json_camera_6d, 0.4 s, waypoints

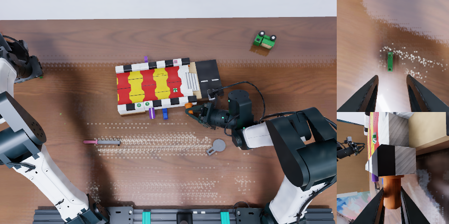R 71 2 805, -86 -17 49, 43 29 85, 20. L -483 -149 848, -16 -13 98, 94 -32 11, 41. Camera 794, -2 -35 -93
{"right": {"position": [0.071, 0.002, 0.805], "rotation": [0.282, -0.944, 0.172, 0.435, 0.286, 0.854], "gripper": 0.020}, "left": {"position": [-0.483, -0.149, 0.848], "rotation": [-0.304, -0.937, -0.170, 0.940, -0.324, 0.107], "gripper": 0.041}}

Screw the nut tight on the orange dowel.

{"right": {"position": [0.071, 0.002, 0.803], "rotation": [0.286, -0.944, 0.166, 0.434, 0.282, 0.855], "gripper": 0.046}, "left": {"position": [-0.482, -0.149, 0.847], "rotation": [-0.303, -0.938, -0.171, 0.940, -0.323, 0.107], "gripper": 0.042}}
